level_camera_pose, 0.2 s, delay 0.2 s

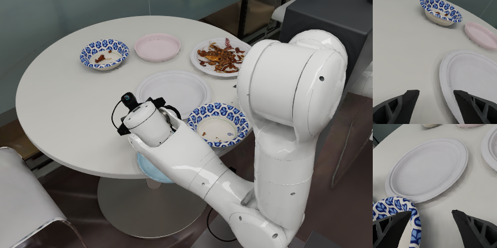R 164 667 825, -80 56 21, 48 39 79, 45. L -146 676 720, -27 54 80, 79 -35 51, 37. Camera 764, 0 71 70, 100 0 0
R541667456420556521548539579045 L464669430473554580579465551037

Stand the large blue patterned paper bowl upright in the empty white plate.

R544670450423563508546548575035 L464674435483560578578459548031
